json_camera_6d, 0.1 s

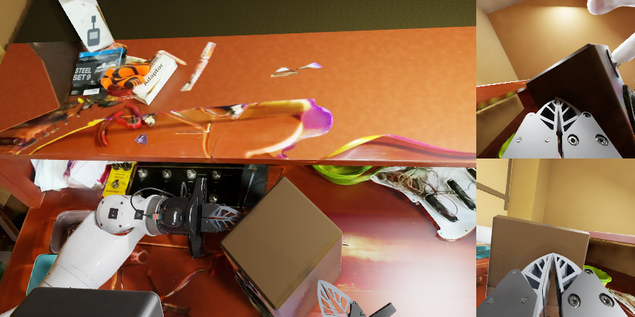R 141 212 761, -52 -78 36, 82 -57 -4, 0. L 11 114 848, 93 0 -37, -4 100 -9, 0. Camera 964, -17 -50 -85
{"right": {"position": [0.141, 0.212, 0.761], "rotation": [-0.234, -0.280, -0.931, 0.824, -0.565, -0.038], "gripper": 0.000}, "left": {"position": [0.011, 0.114, 0.848], "rotation": [-0.365, -0.097, -0.926, -0.035, 0.995, -0.091], "gripper": 0.000}}

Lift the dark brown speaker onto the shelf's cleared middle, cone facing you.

{"right": {"position": [0.143, 0.212, 0.761], "rotation": [-0.236, -0.284, -0.929, 0.827, -0.561, -0.038], "gripper": 0.000}, "left": {"position": [0.010, 0.113, 0.847], "rotation": [-0.366, -0.098, -0.925, -0.035, 0.995, -0.091], "gripper": 0.000}}
